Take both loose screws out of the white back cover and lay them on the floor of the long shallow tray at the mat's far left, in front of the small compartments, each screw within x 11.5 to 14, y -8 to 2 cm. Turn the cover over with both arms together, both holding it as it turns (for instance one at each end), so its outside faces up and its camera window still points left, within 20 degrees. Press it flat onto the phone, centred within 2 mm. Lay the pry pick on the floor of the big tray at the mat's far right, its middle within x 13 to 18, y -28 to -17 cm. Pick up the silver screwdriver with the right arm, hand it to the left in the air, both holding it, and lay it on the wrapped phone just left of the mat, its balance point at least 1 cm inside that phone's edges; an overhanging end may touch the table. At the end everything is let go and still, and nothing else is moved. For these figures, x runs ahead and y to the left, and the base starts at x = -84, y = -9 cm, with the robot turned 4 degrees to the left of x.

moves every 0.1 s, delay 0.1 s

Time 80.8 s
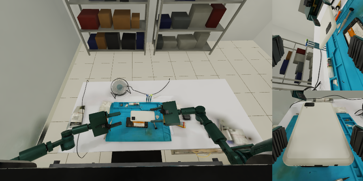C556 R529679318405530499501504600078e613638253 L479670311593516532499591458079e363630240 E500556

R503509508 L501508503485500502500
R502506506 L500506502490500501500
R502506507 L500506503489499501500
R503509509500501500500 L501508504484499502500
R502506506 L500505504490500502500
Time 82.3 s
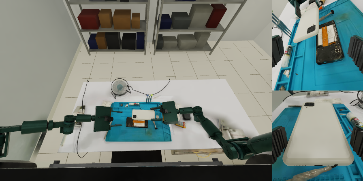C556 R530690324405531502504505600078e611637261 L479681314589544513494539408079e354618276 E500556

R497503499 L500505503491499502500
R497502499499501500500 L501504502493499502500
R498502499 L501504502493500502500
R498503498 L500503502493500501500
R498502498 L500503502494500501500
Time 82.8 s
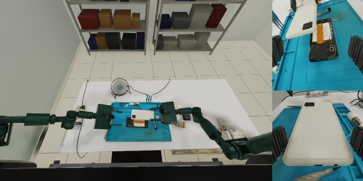C556 R529690324405531503505506600078e610637261 L480684315587548506494523403079e356613286 E500556

R498502498 L500503501494499501500
R499502499 L500503502494499501500
R499502499 L500503501495500501500
R498502499 L501503502495500501500
R498502499 L501503502494500501500
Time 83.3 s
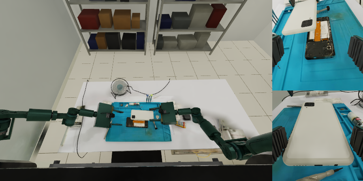C556 R528691324405530503505506600078e609637261 L479686315586550502494513401079e358611291 E500556

R498502499 L500503502494500502500
R498502498 L500503501494500502500
R498502498 L501503501494500501500
R498502499 L501504501495499501500
L500502501
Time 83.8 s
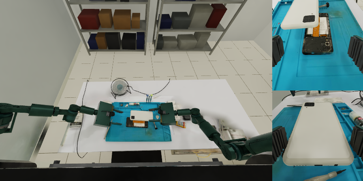C556 R527692323405530503505505600078e609637260 L478688316585553497495502400079e360608297 E500556

hold
hold
hold
R498503498500500499500
R497506496
R497506495
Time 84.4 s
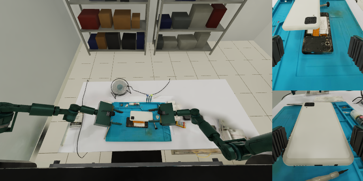C556 R527693323405531503505505600078e608637260 L478688317585553496495500400079e361607297 E500556

R497505496
R497504496500500499500
R496504497
R497504497
R498503497
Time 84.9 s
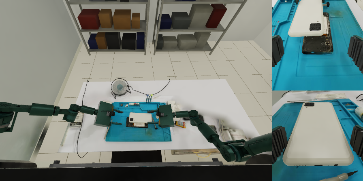C556 R525696320405532503505505600078e607637259 L478688317585553496495500400079e361607297 E500556

R498503497
R497503498
R498503498499500499500
R498503498
R498503498
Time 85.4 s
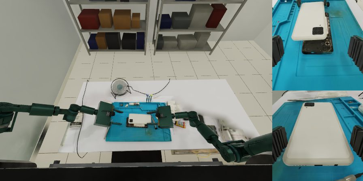C556 R524697319406533502505506600078e606637258 L478688317585553496495500400079e361607297 E500556

R499502499
R498502499
R498502498
R498502498
R498503499
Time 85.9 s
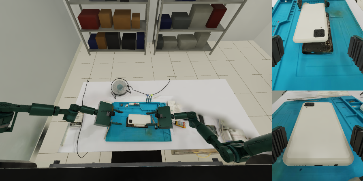C556 R523698319406533502505506600078e606637258 L478688317585553496495500400079e361607297 E500556

R497503499
R497502498
R498502498
hold
hold
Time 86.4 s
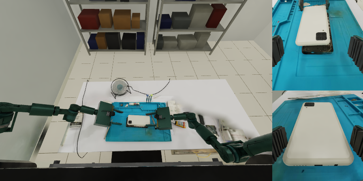C556 R522699317406533502505506600078e605637258 L478688317585553496495500400079e361607297 E500556

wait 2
R498502499
R497503498
R496503497
R496504498
R496503498
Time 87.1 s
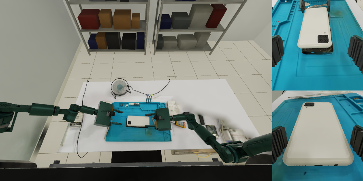C556 R521701316406533502505507600078e604637258 L478688317585553496495500400079e361607297 E500556

R497503498
R498502499
R498501499
R497502498
R496502498
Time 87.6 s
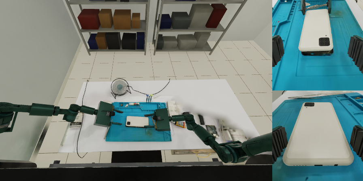C556 R519701316406533503505507600078e603637258 L478688317585553496495500400079e361607297 E500556

R498501499
R499501498
R499502497
R499502497
R499501497
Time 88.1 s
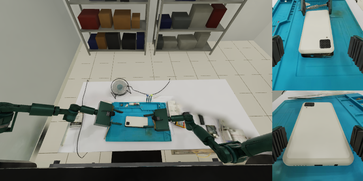C556 R518701316406533503505506600078e602637258 L478688317585553496495500400079e361607297 E500556

R499501497
R499501498
R499501498500500499500
hold
R500501499501500499500
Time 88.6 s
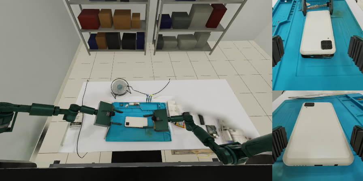C556 R517701315406533503505506600078e602637256 L478688317585553496495500400079e361607297 E500556

R500502498502500499500
R500502498503500499500
R500502498503499499500
R500503498503499499500
R500503498504500500500
